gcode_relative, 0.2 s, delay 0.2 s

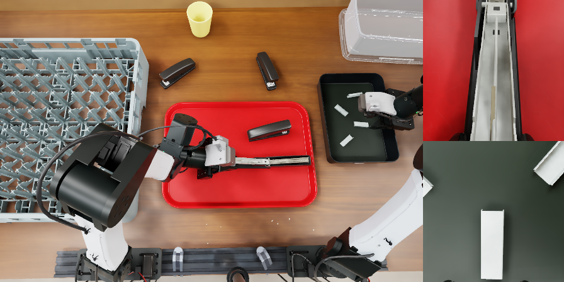R 353 -423 41, 0 25 -97, 99 -11 -3, 33. L 249 -28 16, -3 -88 -47, -100 3 1, 29. Camera 64 30 785, 31 0 -95, -2 -100 0

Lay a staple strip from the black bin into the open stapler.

T1 G91 G1 X2.1 Y0.1 Z-4.0 A-0.2 B-0.4 C-0.1 S32.2
T2 G91 G1 X0.0 Y0.0 Z0.0 A0.0 B0.0 C0.0 S0.0
